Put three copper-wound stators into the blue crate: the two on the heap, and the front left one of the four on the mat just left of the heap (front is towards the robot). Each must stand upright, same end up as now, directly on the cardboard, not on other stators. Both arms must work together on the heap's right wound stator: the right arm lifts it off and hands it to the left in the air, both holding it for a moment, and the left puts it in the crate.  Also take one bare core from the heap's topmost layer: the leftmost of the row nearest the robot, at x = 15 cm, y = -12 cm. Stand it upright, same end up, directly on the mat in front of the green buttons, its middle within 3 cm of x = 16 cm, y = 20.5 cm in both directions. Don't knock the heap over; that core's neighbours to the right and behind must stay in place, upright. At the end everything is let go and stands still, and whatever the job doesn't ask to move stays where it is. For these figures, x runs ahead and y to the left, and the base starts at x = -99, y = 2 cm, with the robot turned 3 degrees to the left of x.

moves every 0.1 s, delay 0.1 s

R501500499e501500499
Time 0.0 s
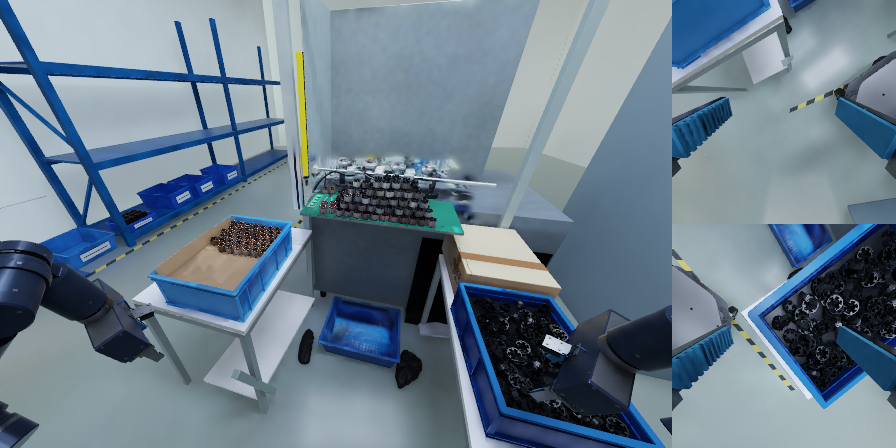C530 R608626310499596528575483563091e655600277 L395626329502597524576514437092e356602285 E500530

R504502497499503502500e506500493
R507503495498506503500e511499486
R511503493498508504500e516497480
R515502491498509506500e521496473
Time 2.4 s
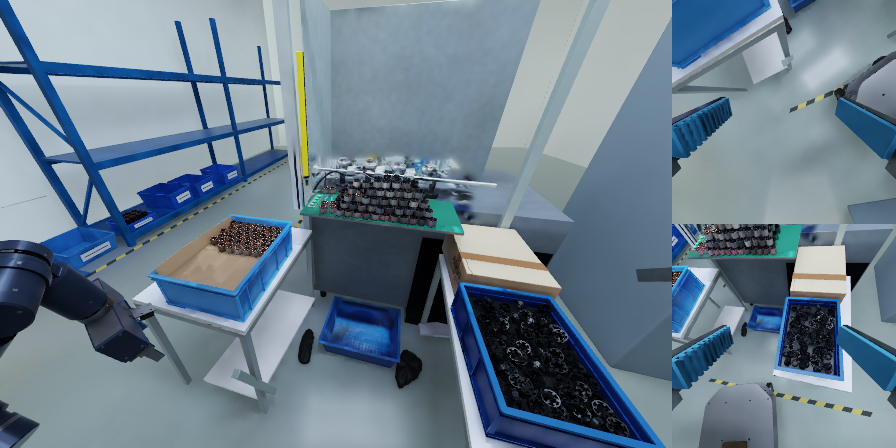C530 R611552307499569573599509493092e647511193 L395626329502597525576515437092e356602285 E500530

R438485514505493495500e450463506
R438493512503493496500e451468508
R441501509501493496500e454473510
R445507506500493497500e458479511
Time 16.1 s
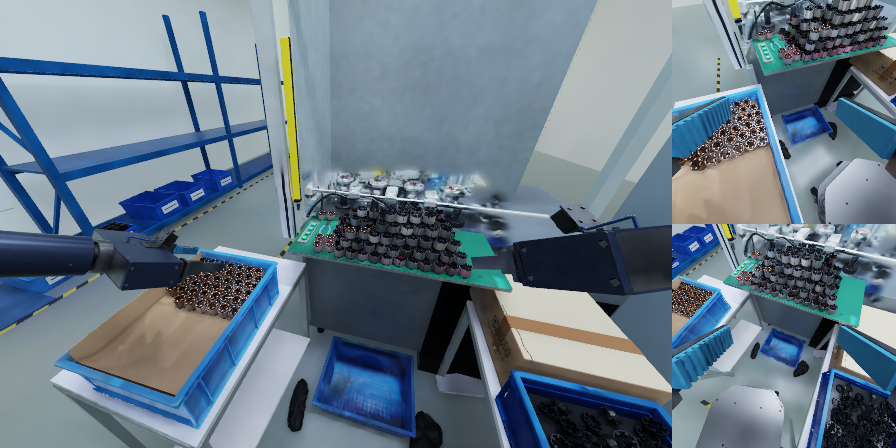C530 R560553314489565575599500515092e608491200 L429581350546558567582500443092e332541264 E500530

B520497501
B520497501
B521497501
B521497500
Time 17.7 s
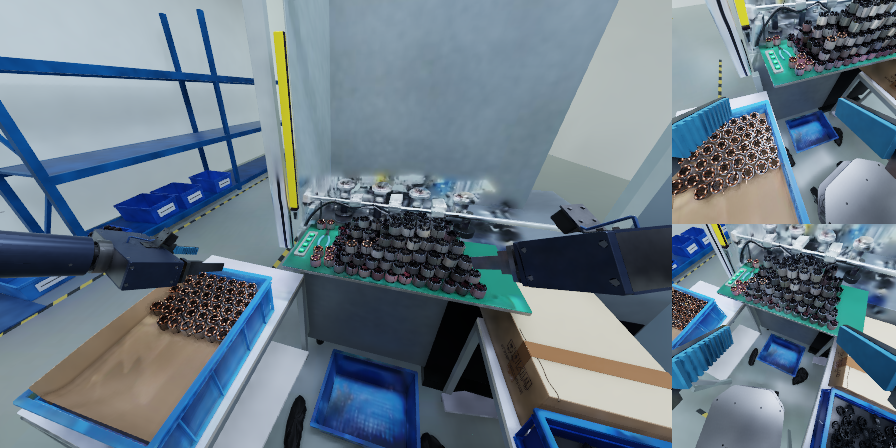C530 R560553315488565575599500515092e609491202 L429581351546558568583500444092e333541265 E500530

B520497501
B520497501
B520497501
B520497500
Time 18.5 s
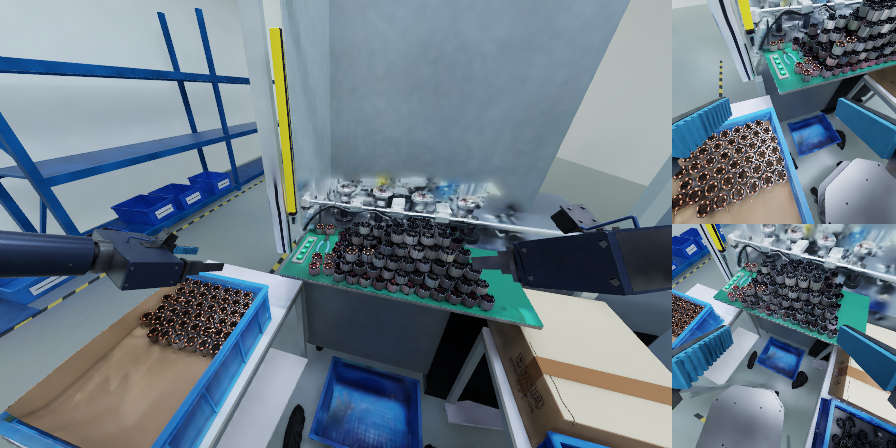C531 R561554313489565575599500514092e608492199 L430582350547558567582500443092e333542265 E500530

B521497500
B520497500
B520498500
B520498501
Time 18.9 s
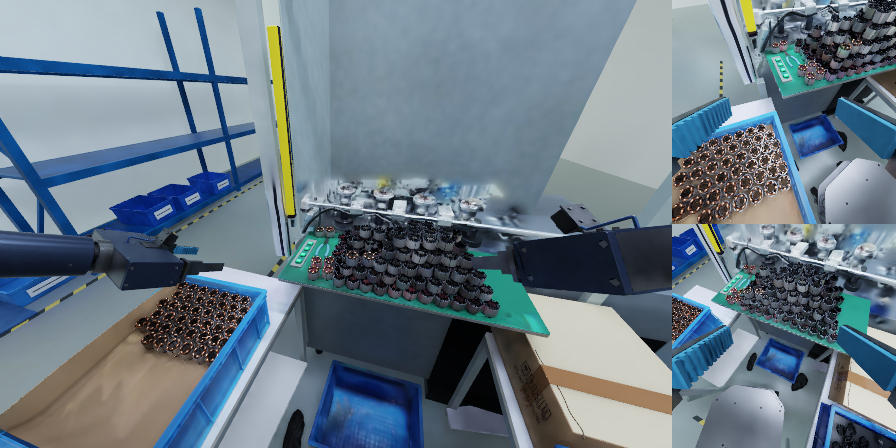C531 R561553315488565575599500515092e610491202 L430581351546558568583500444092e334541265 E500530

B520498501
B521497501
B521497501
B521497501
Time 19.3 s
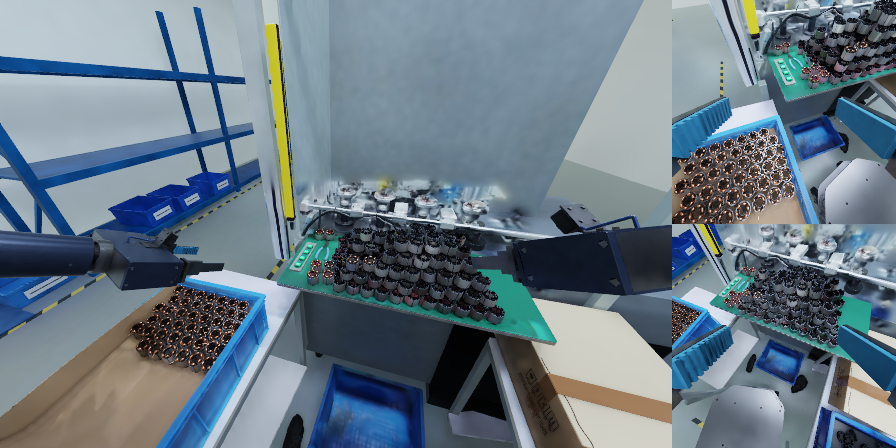C530 R560552315488565575599500516092e609491202 L428580350546558568583500444092e332540263 E500530

B521497501
B521497500
B520497500
B520497501
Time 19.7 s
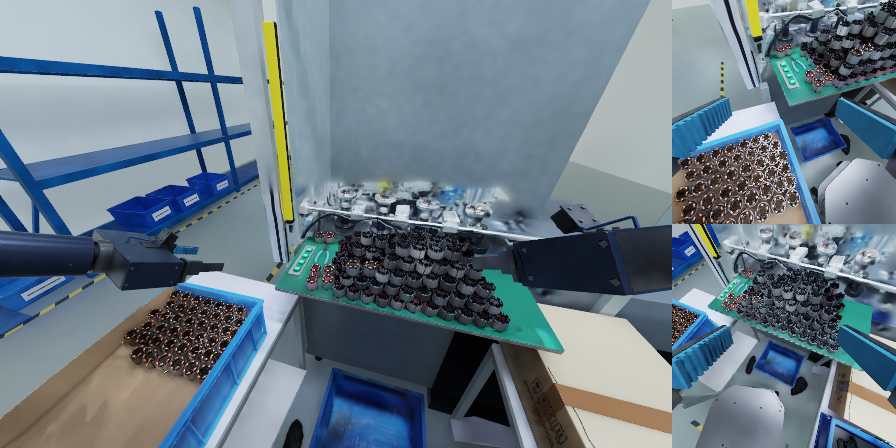C530 R560550316488565575599500515092e609489203 L429578352546558568583500444092e333538266 E500530

B520497501
B520497500
B521497500
B521497501
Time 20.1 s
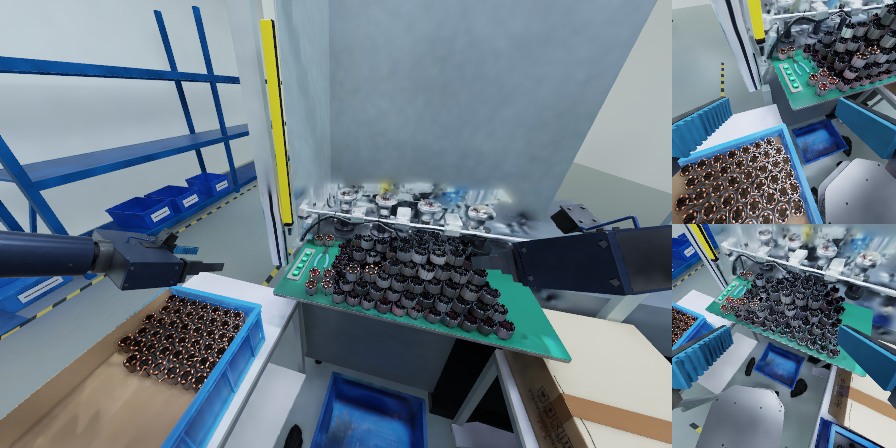C530 R562552316487565575599500516092e612490204 L430580351545558568583500445092e335540263 E500530

B521497501
B521497501
B520497501
B520497501
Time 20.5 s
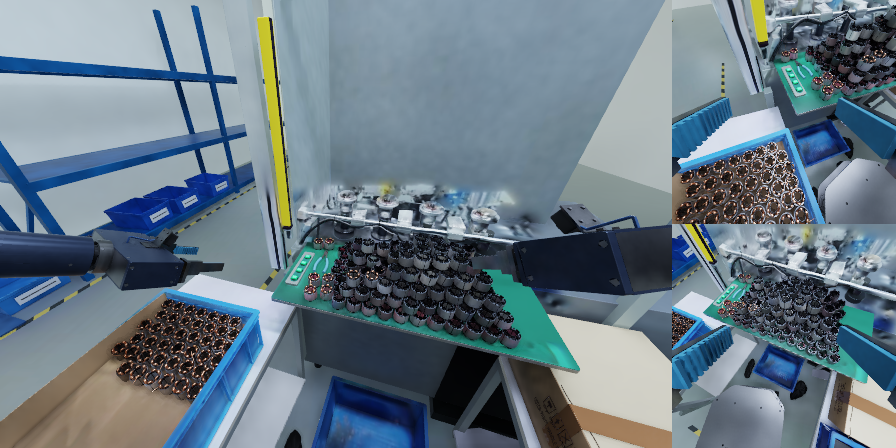C530 R561552315488565575599500515092e610490201 L430580351546558568583500444092e334540265 E500530

B520498501
B520498501
B521498500
B521497500
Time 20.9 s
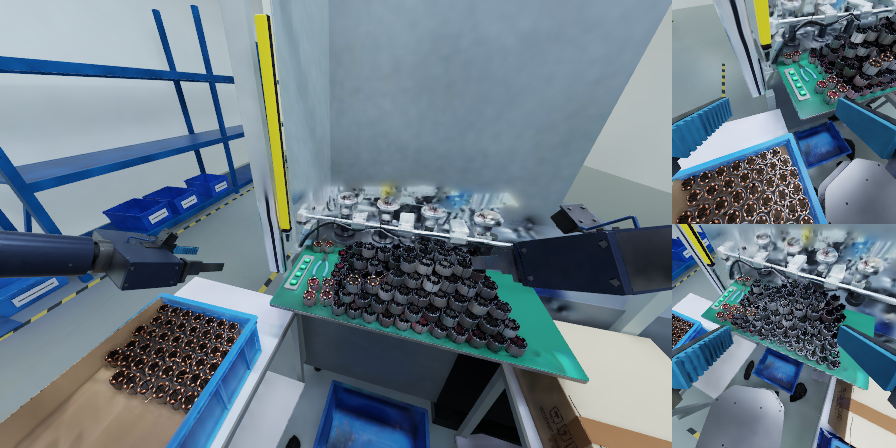C530 R562552316487565575599500517092e612490203 L430580350545558568583500445092e335540262 E500530

B521497500
B516497500
B511498501
B506498501
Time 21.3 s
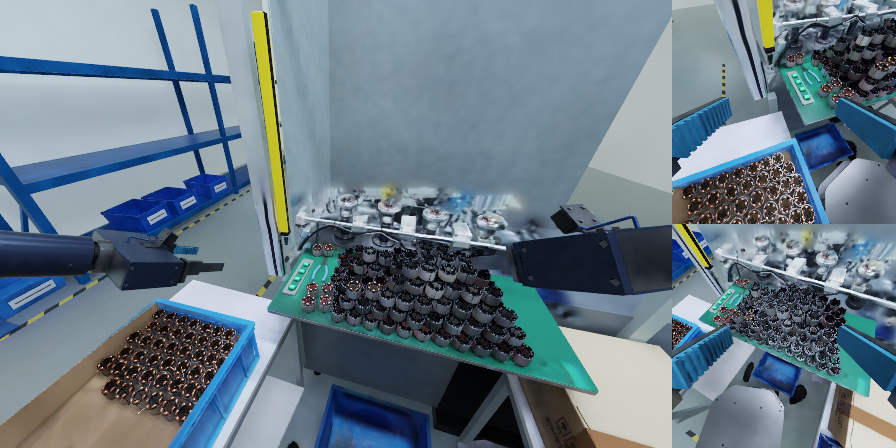C531 R558553313488565575599500515092e607491200 L427581349546558568583500444092e331541263 E500530

hold
hold
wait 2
L502501501e501499502
L505499505500501501500e505495506
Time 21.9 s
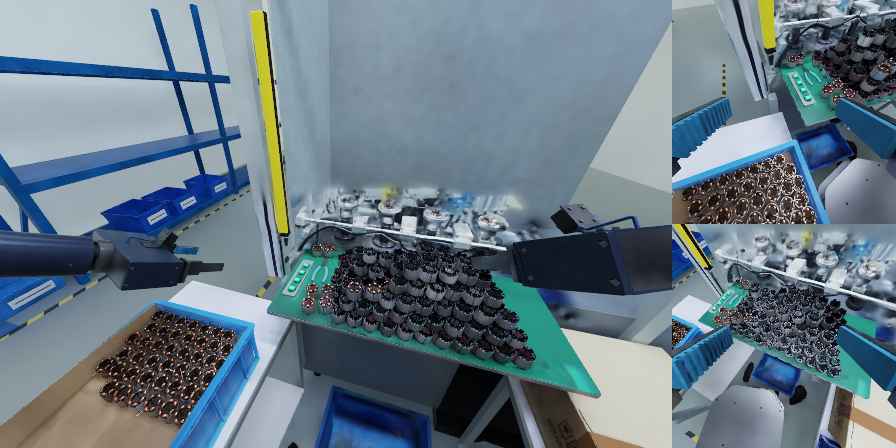C531 R558553313488565575599500515092e607491199 L427581349546558568583500444092e331540263 E500530

L510498510499501502500e511489512
L516497515498501503500e518483519
L523496518498502503500e525479523
L531494520498503503500e531477526
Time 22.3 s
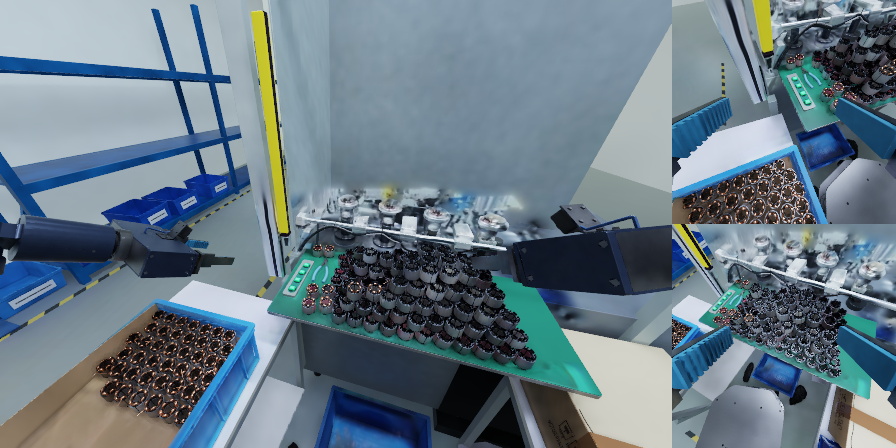C531 R558553313488565575599500515092e607491199 L434580355545560565581501442092e339534271 E500530

L538493521499503504500e538475528
L547493520499504504500e546475529
L555493518498505503500e552477528
L563494513498505503500e558479526
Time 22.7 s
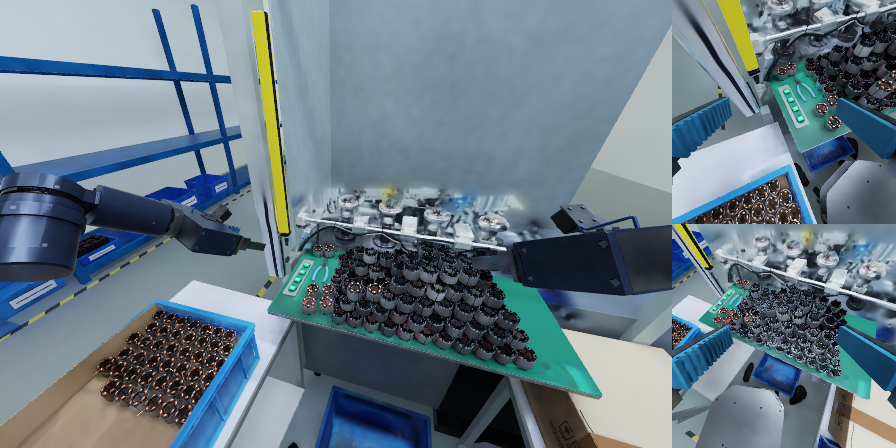C531 R558553313488565575599500515092e607491199 L453576364546564562578504438092e357524282 E500530

L570496508499505503500e563482523
L575497502499506502500e566486518
L579499496499507501500e567490513
L581502489499507500500e567495509
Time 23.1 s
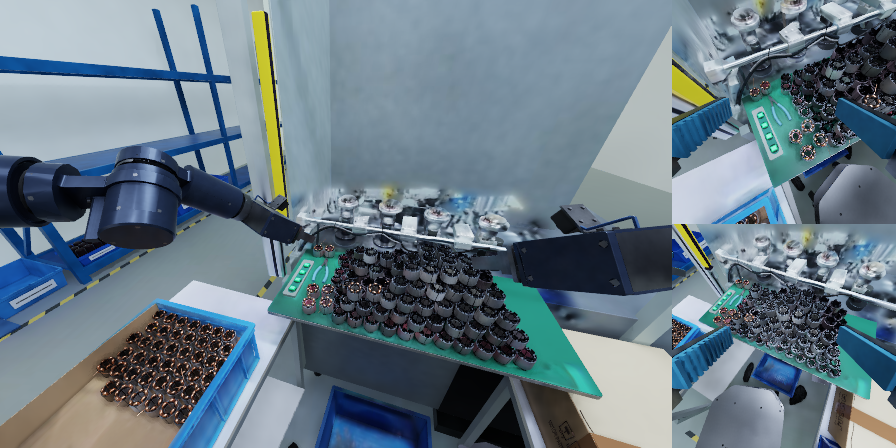C531 R558553313488565575599500515092e607491199 L479574367548566558573506432092e380518290 E500530

L580505483498507500500e565499504
L577507478498507499500e562503500
L571509474498506499500e556505496
L563510472498506499500e550507494
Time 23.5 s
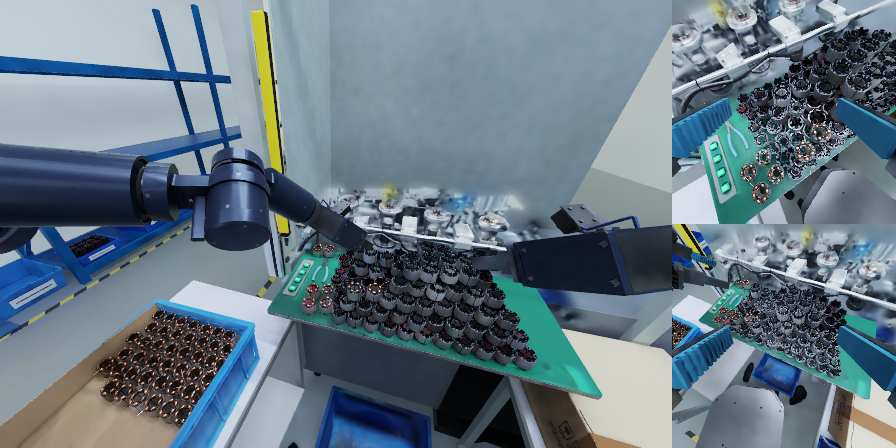C531 R558553313488565575599500515092e607491199 L512576360554567551566503425092e407518292 E500530

L555510472498506499500e542508493
L544509476499504499500e533508493
L531507482499503499500e524506494
L518504489e513503496
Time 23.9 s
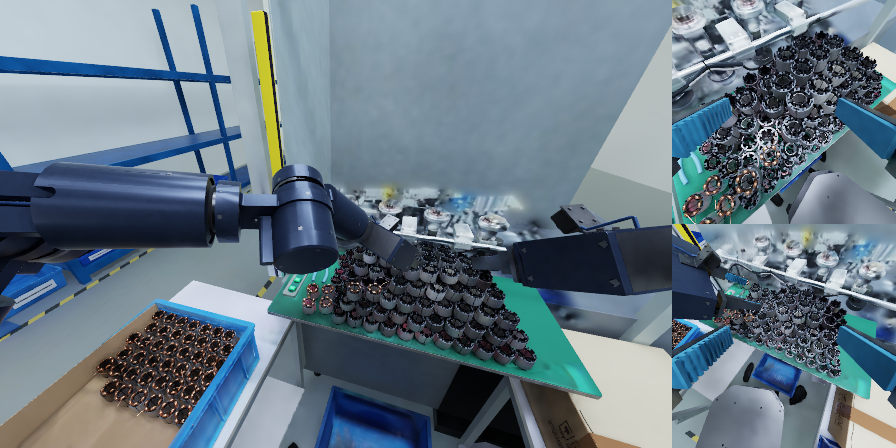C531 R558553313488565575599500515092e607491199 L534579350559567545561500421092e423521289 E500530

L507502496e505502499
hold
hold
hold
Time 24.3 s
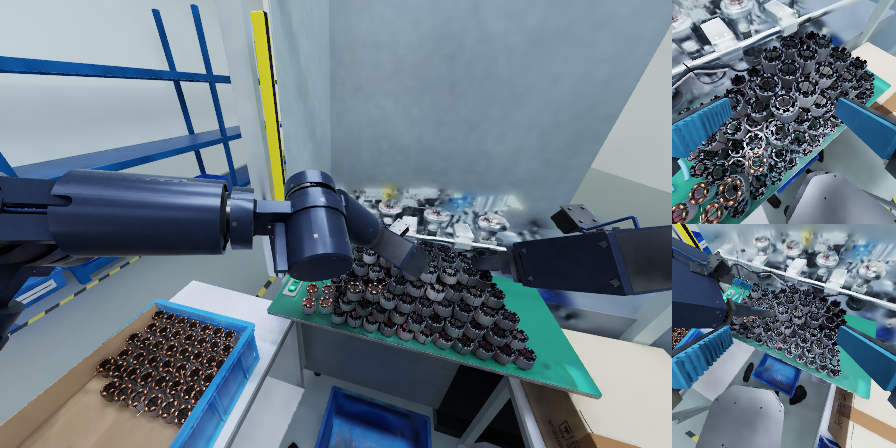C531 R558553313488565575599500515092e607491199 L537580348560567544560500420092e426522289 E500530

hold
L501505501500502500461
L502510502500503500461
L503512503499503500478
L504512503500504500500
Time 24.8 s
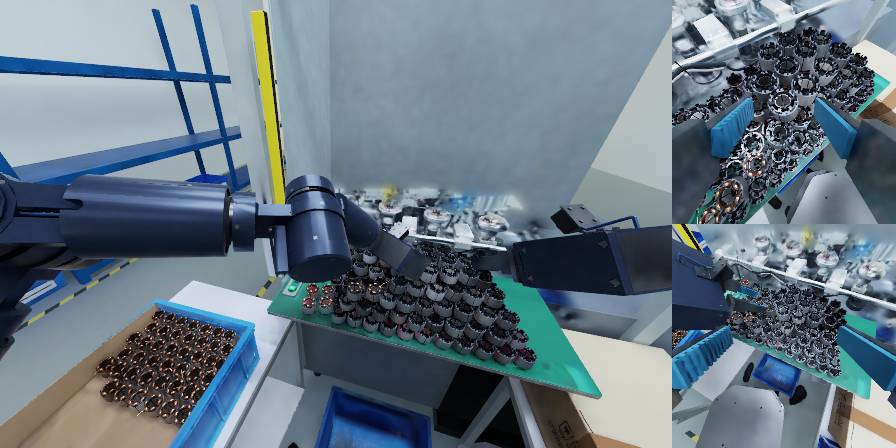C531 R558553313488565575599500515092e607491199 L538583349561567542557500418052e426524291 E500530

L504512502500504500500
L504512503499504500500
L504512503499503500500
L504512502500503500500
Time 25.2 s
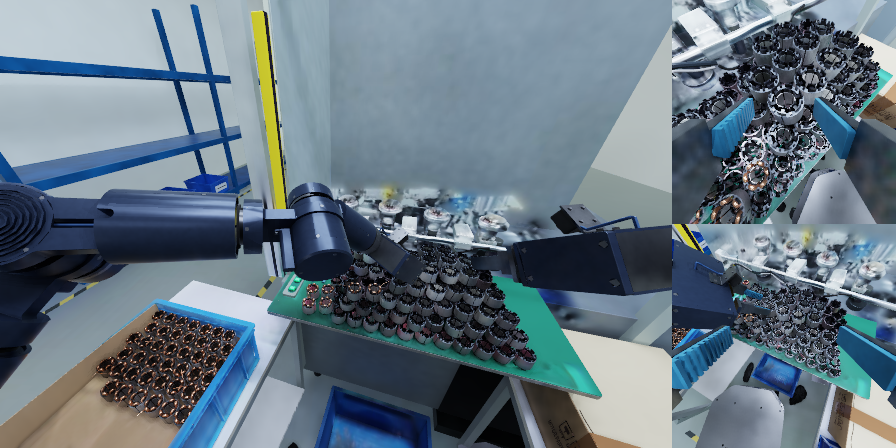C531 R558553313488565575599500515092e607491199 L539587350563567539553500415052e426529293 E500530

L505512502
L505512503
L504509502
L503507501
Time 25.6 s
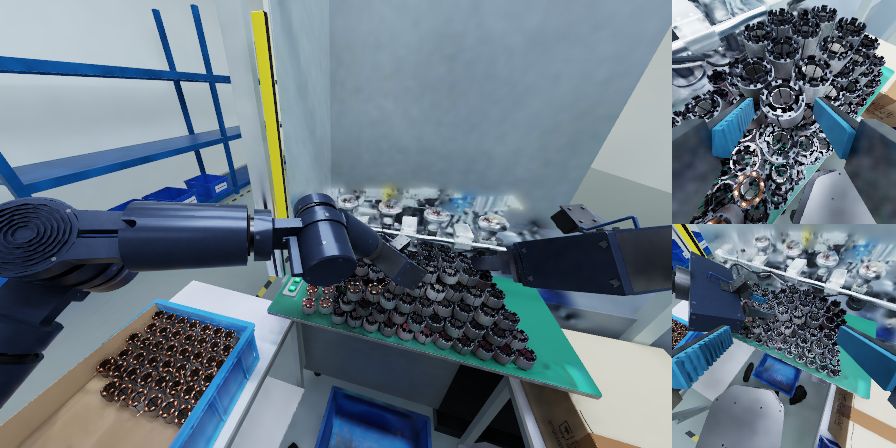C531 R558553313488565575599500515092e607491199 L541592351564567537551499414052e428533295 E500530

L502504501
L501502501
L500501500500500500460
L500501500500500500460
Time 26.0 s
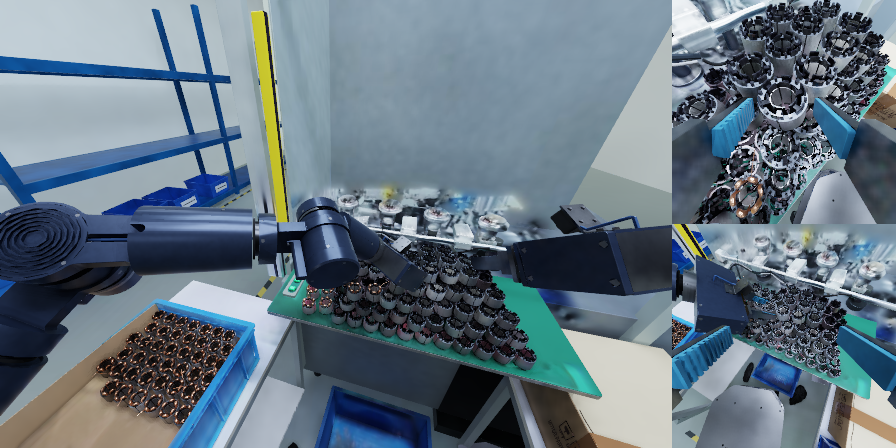C531 R558553313488565575599500515092e607491199 L542593351564567537551500414044e428534295 E500530

L500500500500500500465
L500500500500500500465
L500500500500500500465
L499494499
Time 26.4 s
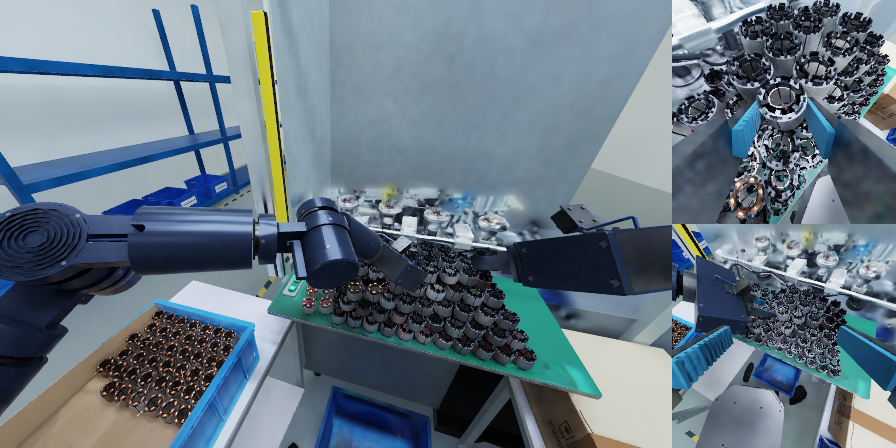C531 R558553313488565575599500515092e607491199 L542593351564567537551500414036e428533295 E500530

L497487499
L488482494
L481478490
L478476490
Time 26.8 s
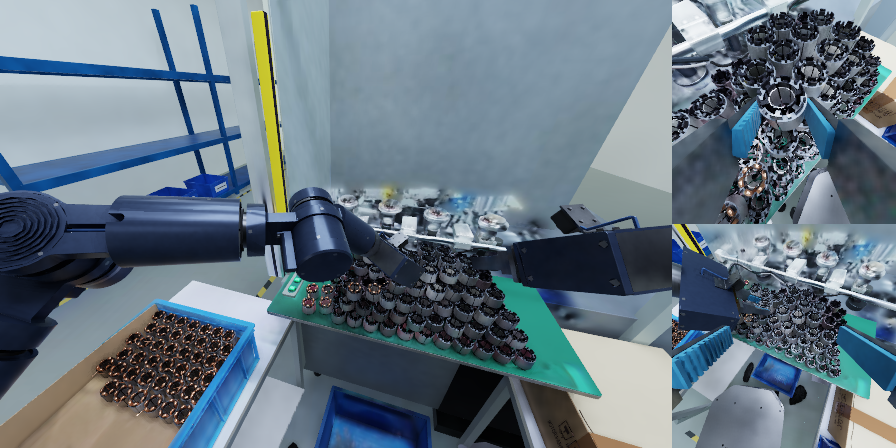C531 R558553313488565575599500515092e607491199 L537587349564567537551499414036e423529294 E500530

L477477489
L481482491
L486487494
L493494497
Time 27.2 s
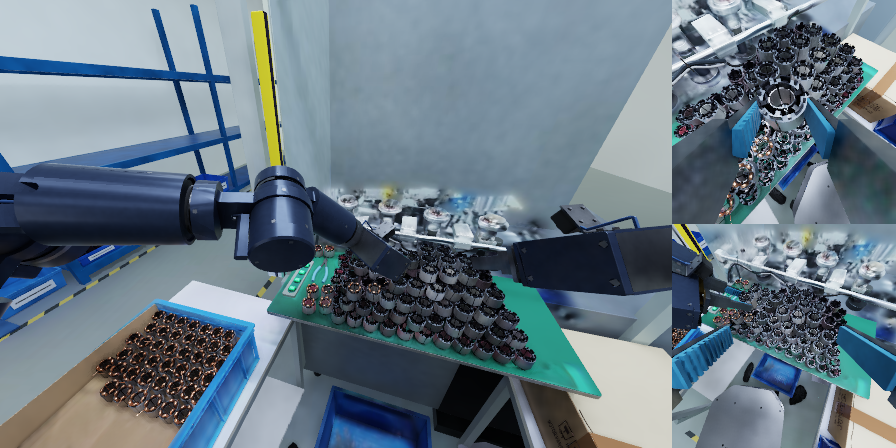C531 R558553313488565575599500515092e607491199 L530580345564567537551500414036e416522293 E500530

L498498499
hold
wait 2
L496502502e496503503
L485507508499500499490e483510510
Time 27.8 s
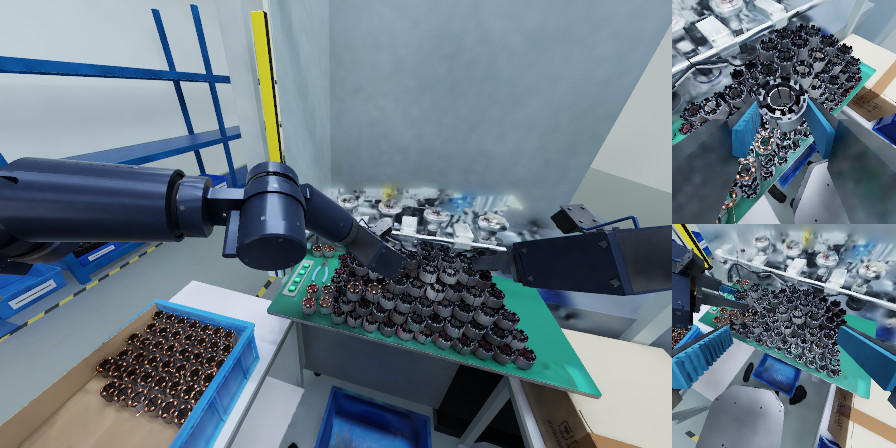C531 R558553313488565575599500515092e607491199 L528579345564567538551500414036e411523294 E500530

L470514516498500499490e467519518
L455522521497501499490e453530522
L443531524497500498490e441540522
L434539524498499498490e433549517
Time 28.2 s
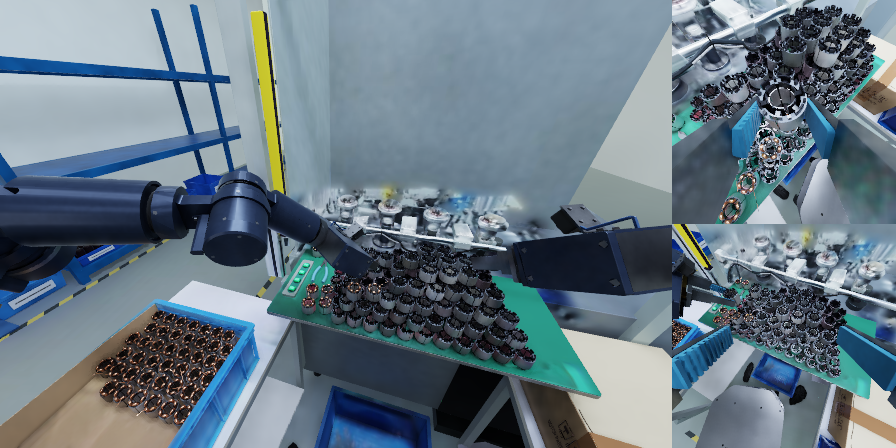C531 R558553313488565575599500515092e607491199 L510588352566567535550496413036e394534300 E500530

L428544520499499499490e430556508
L424548515500497499490e430559498
L425549510501496500490e434556487
L430546504502497501490e443549480
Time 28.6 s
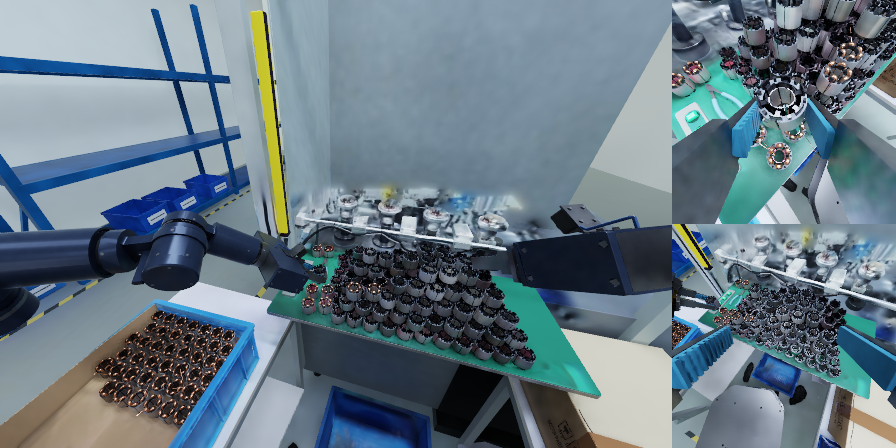C531 R558553313488565575599500515092e607491199 L479607358565566537552497415036e367555300 E500530

L440540499501497502490e453540476
L454530497501497502490e466529479
L473518497e480517486
L490507499e492506494
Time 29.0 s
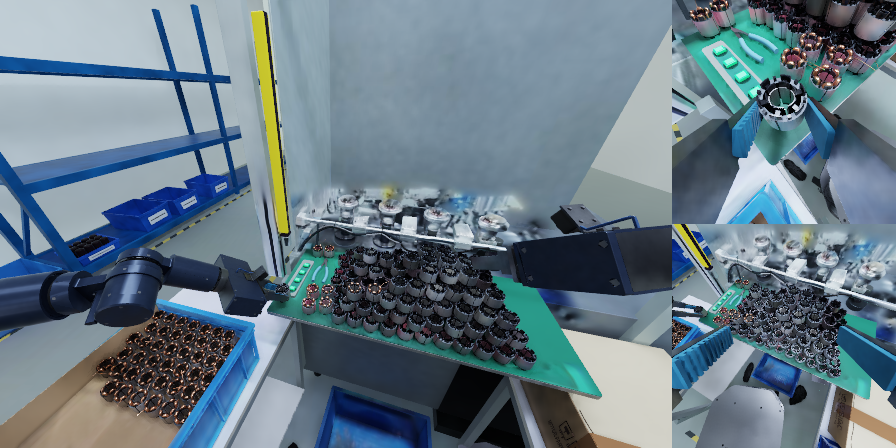C531 R558553313488565575599500515092e607491199 L461619357562567540555499417036e352568293 E500530

L498501500
hold
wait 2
L501505501
L503510502500499500490
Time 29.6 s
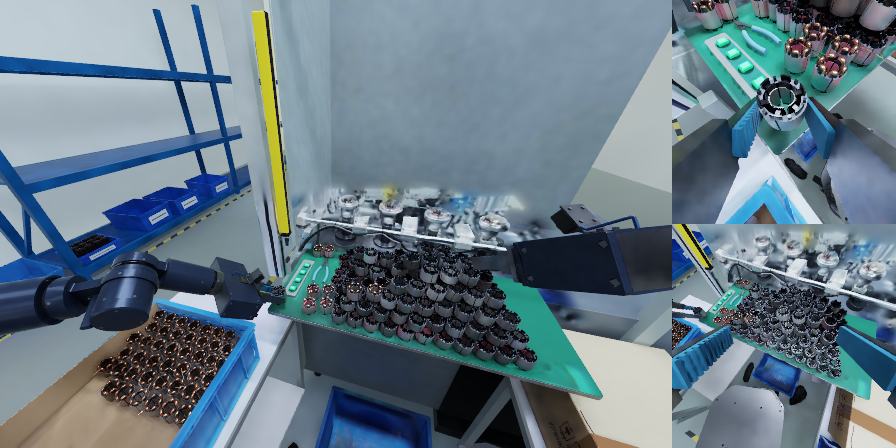C531 R558553313488565575599500515092e607491199 L460620357562567541555499417036e351569292 E500530

L503512501
L502512501
L501510500
L500508500
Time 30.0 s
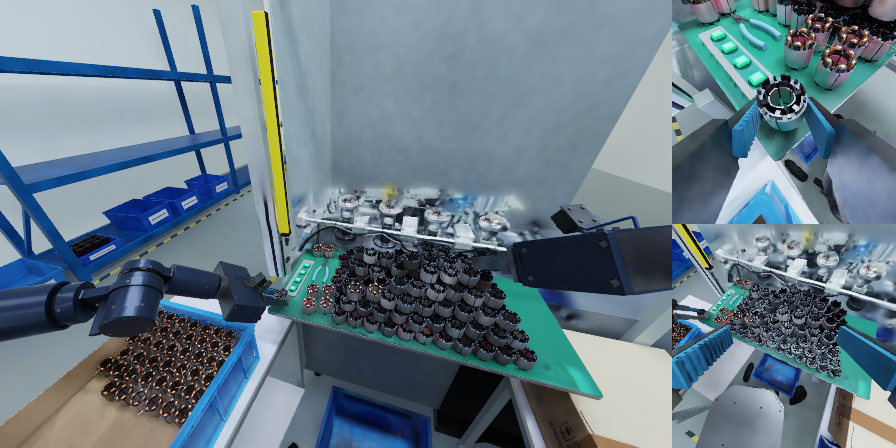C531 R558553313488565575599500515092e607491199 L461624358562567541556499417036e351571292 E500530

L500505500
L500503500
L500501500500500500517
L500500500500500500517
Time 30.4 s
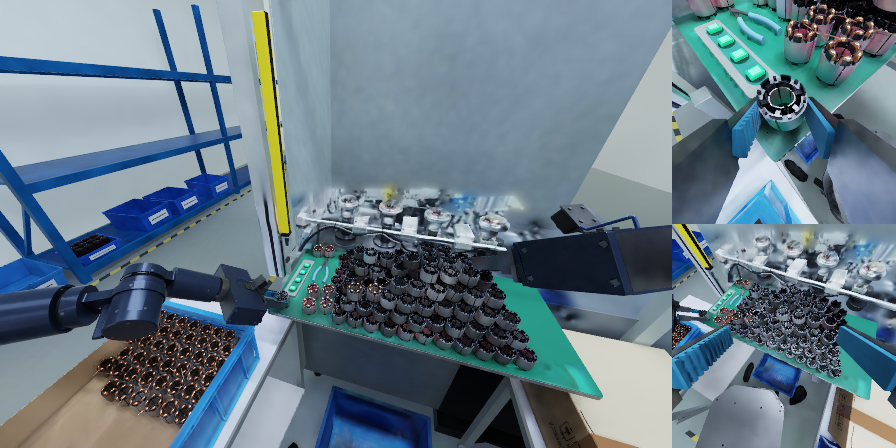C531 R558553313488565575599500515092e607491199 L461625358562567541556499417037e352572292 E500530

L500500500500500500514
hold
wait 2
L499492499
L499484498
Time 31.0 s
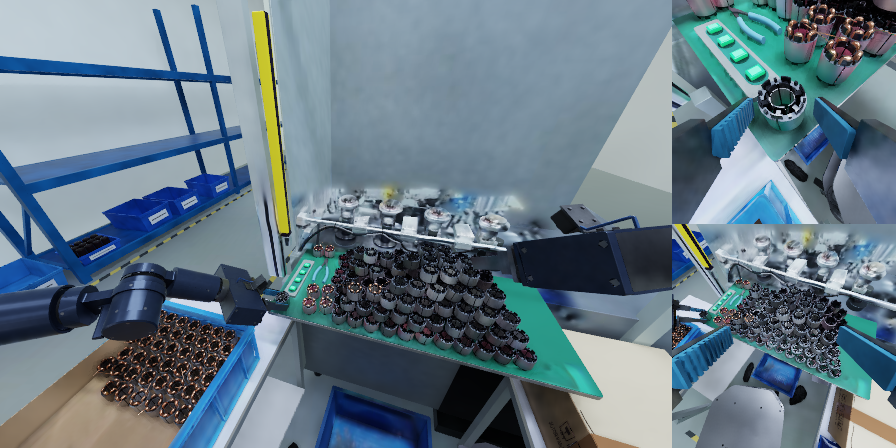C531 R558553313488565575599500515092e607491199 L461625358562567541556499417053e353570293 E500530

L506481497497498505500
L512481495494496509500
L517480494492495511500
L520482493491495512500
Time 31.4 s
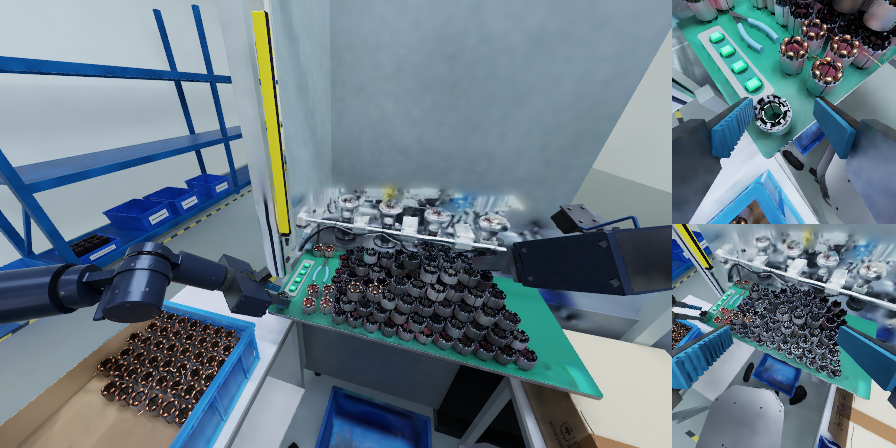C531 R558553313488565575599500515092e607491199 L464618356554575539560499420053e359563297 E500530

L522483492490495513500
L521484492490495513500
L520484492491496512500
L518486493492496511500
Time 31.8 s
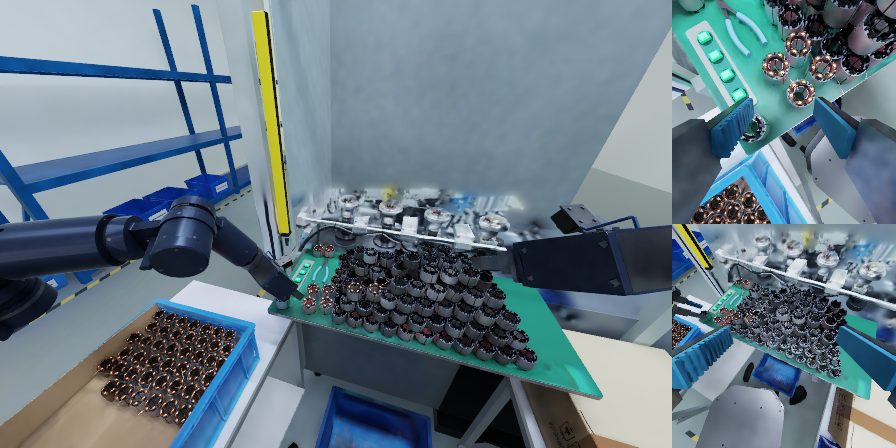C531 R558553313488565575599500515092e607491199 L472611354536588530566499425053e380547304 E500530

L514490494494496508500
L510493495495498505500
L505497498498499503500
L502499499
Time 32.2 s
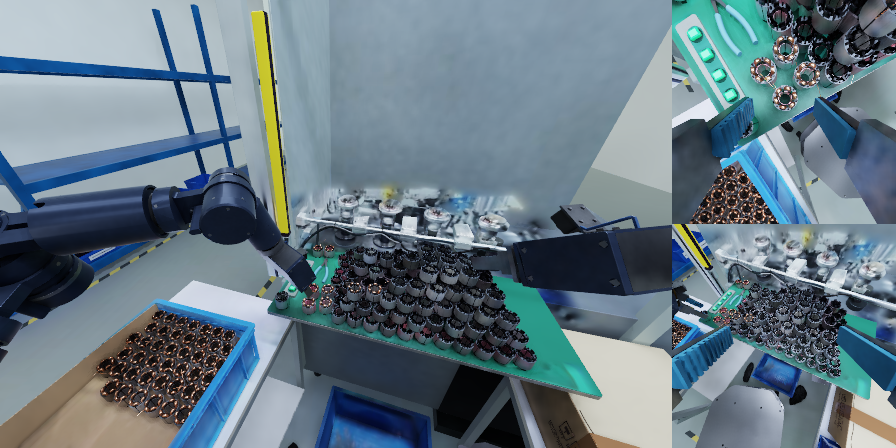C531 R558553313488565575599500515092e607491199 L477607352526594524569499428053e395541304 E500530

hold
hold
hold
L500506501499501500500
L500511501499502500500
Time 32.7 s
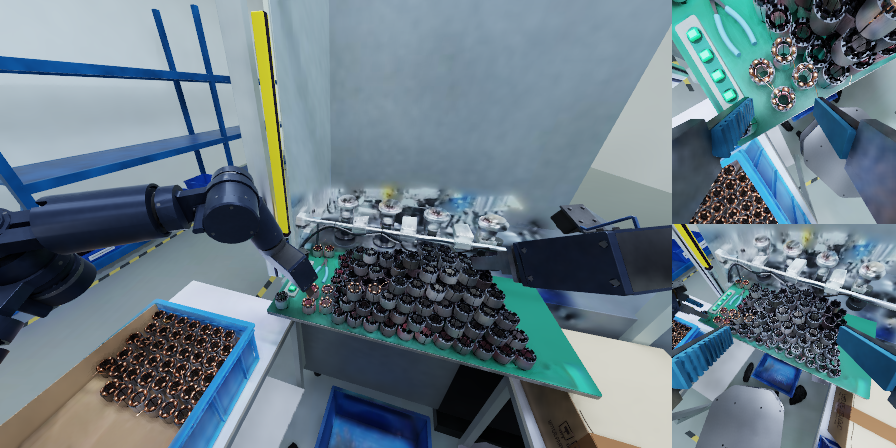C531 R558553313488565575599500515092e607491199 L477607352525594524569500428053e396540304 E500530

L501514501500502500500
L501513501500503500500
L501513501
L501513501500502499500
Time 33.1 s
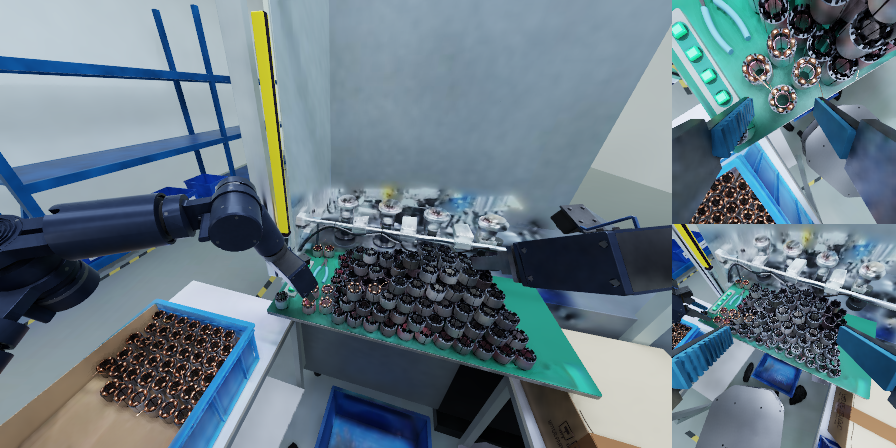C531 R558553313488565575599500515092e607491199 L478612352526594522567499426053e396543305 E500530

L501514501500503499500
L500514501
L501513501500502500500
L501513501500503500500
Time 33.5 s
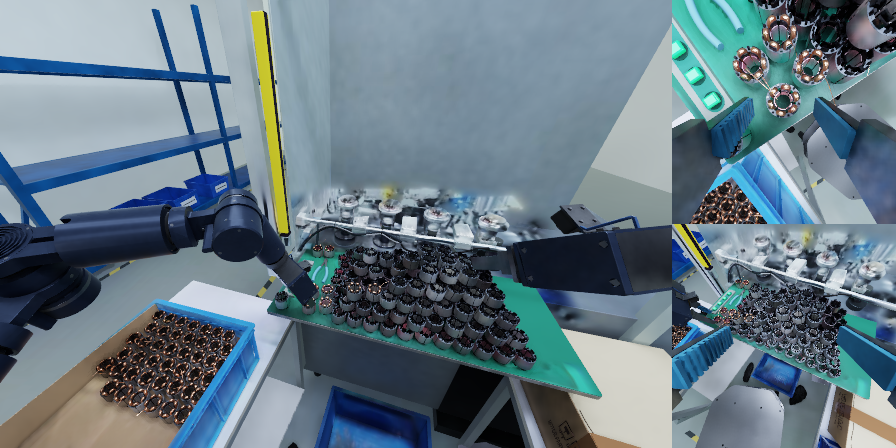C531 R558553313488565575599500515092e607491199 L478618353527594522564499423053e395547306 E500530

L502513501
L502513502
L501513502
L502513501
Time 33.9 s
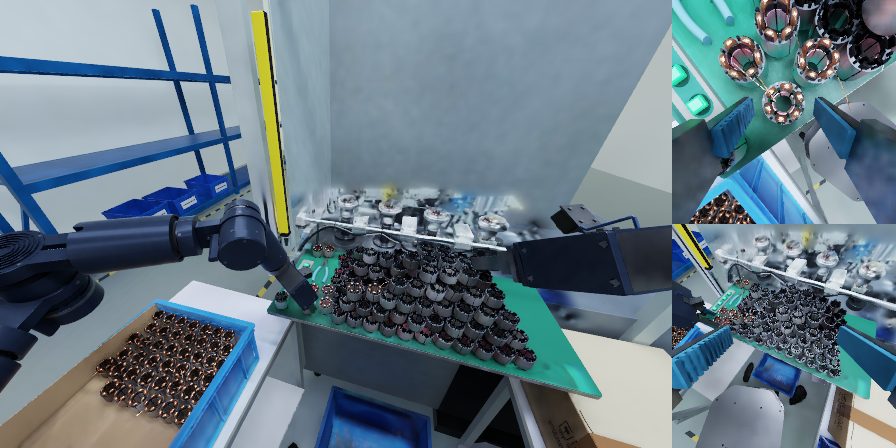C531 R558553313488565575599500515092e607491199 L479624353528594521563499422053e395550307 E500530

L502510501
L501508501
L500505500
L500503500
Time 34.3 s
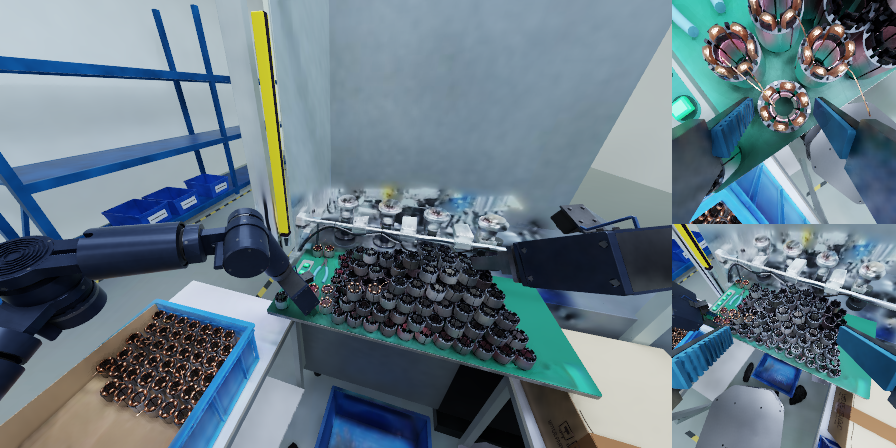C531 R558553313488565575599500515092e607491199 L479627354528594521563499422053e396552307 E500530

L500501501500500500460
L501500500500500500460
L500501500500500500465
L500501500500501500465
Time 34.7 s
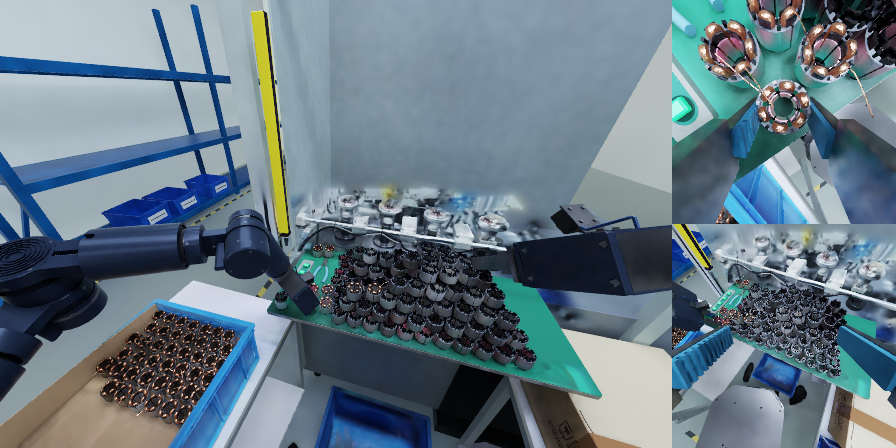C531 R558553313488565575599500515092e607491199 L479627354528594521563499422036e396552307 E500530

L500500500500500500465
L499492499
L499485498
L493478490
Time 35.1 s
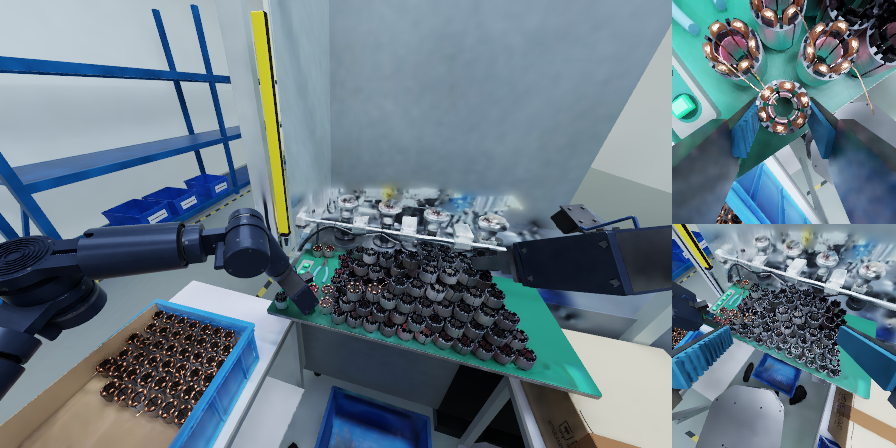C531 R558553313488565575599500515092e607491199 L479625353527594521563499422036e394550307 E500530

L488475481
L485474479
L484474479
L487479483
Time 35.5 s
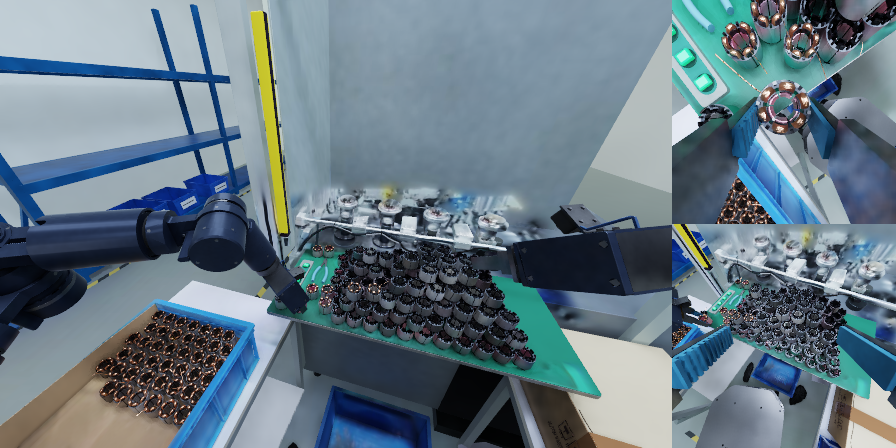C531 R558553313488565575599500515092e607491199 L473614345527594521563499422036e388545305 E500530

L491485488
L496493494
L499498499
hold
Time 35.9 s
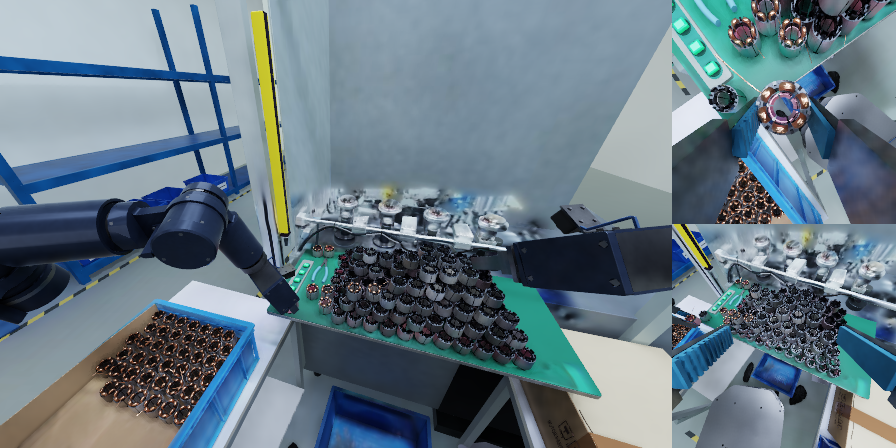C531 R558553313488565575599500515092e607491199 L471610341527594521563499422036e384542303 E500530

hold
L497501501e499501500
L489501504500501501490e492501499
L478501508e484502497
L467501511501501501490e475503495
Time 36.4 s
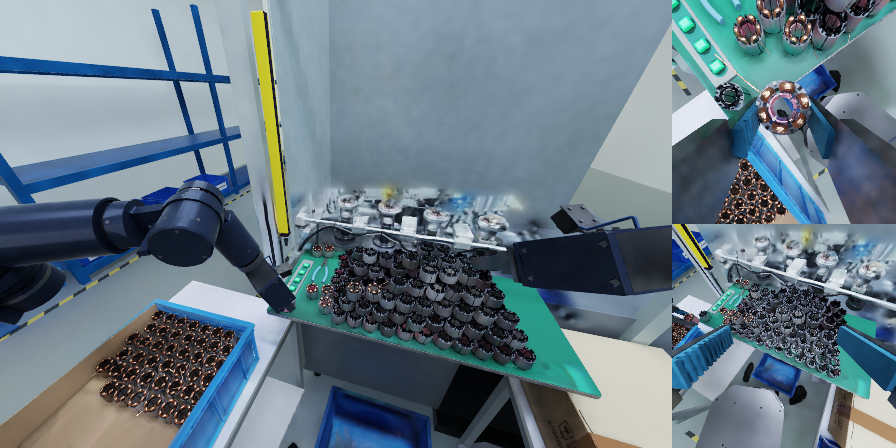C531 R558553313488565575599500515092e607491199 L468610343527594521562500422036e382542303 E500530

L456502513501502502490e467505492
L447503513501502502490e461506489
L439505510501502502490e456508484
L432507507501502502490e452510480
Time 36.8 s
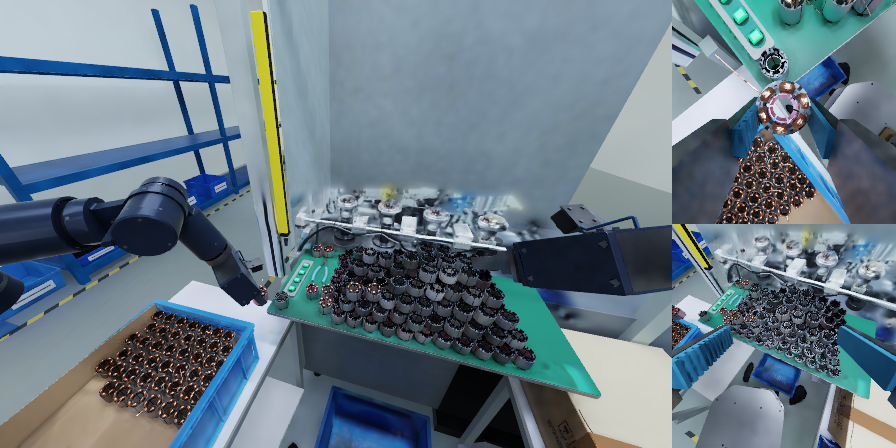C531 R558553313488565575599500515092e607491199 L448611348525594522559503419036e368544298 E500530

L426510502500502502490e450512474
L423512497499503502490e450514469
L421515490499503502490e451516463
L422517482499503502490e452518457
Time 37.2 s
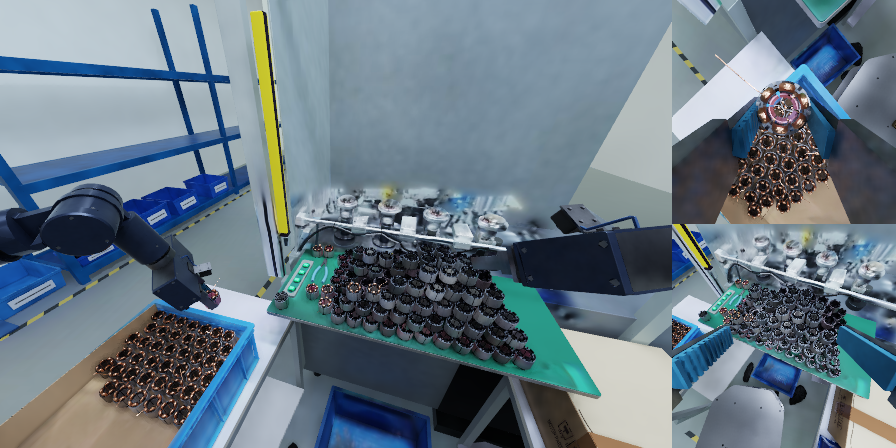C531 R558553313488565575599500515092e607491199 L416615347523595521554506416036e347549286 E500530

L424519474499503502490e455520451
L428521467498503501490e459521446
L433522461498504500490e465521442
L440523456498504499490e471522439
